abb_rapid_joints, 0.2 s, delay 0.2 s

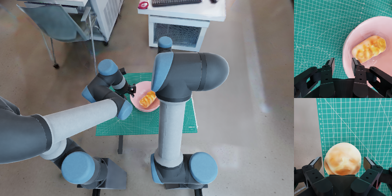R joints -181 -57 102 -135 -90 90, 611 -122 35, 0 0 -100, -100 0 0, 85. L joints -217 -92 135 -144 -97 -53, 390 80 132, 6 -21 -98, 25 -94 22, 36. Camera -84 -38 973, 48 1 -88, 0 -100 -2
T_ROB_R: MoveAbsJ [-180.6,-56.9,101.7,-134.7,-89.8,89.6], vmax, fine, tool0;
T_ROB_R: g_MoveTo 84.7;
T_ROB_L: MoveAbsJ [-217.3,-91.6,135.2,-143.6,-97.4,-53.2], vmax, fine, tool0;
T_ROB_L: g_MoveTo 36.0;

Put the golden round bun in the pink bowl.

T_ROB_R: MoveAbsJ [-180.6,-56.3,101.9,-135.5,-89.8,89.7], vmax, fine, tool0;
T_ROB_R: g_MoveTo 44.6;
